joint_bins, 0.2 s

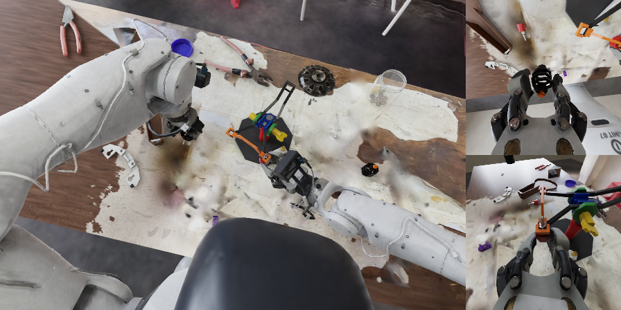R joints 35 -42 -52 -122 -1 2 -17, 408 -11 127, 42 86 -28, 90 -43 2, 26. L joints 108 66 -118 -95 -65 15 -68, 409 198 225, 3 -3 -100, -19 -98 2, 40. Camera 159 27 868, 31 7 -95, 22 -98 0

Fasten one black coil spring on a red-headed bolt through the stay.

130 128 129 127 129 128 129 0 128 128 128 128 128 128 128 0
